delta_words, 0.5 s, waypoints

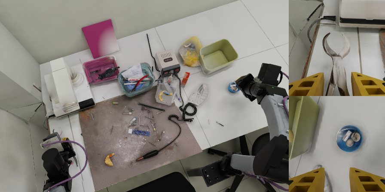R 442 822 395, 5 83 55, 63 40 -66, 24. L -371 902 154, -34 55 76, 91 -1 42, 28. Camera 959, 0 92 38, 100 0 0

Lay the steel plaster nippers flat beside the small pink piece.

R right 0 tipaway 0 close 1 L right 1 down 22 away 1 tipnear 3 tipright 1 close 28
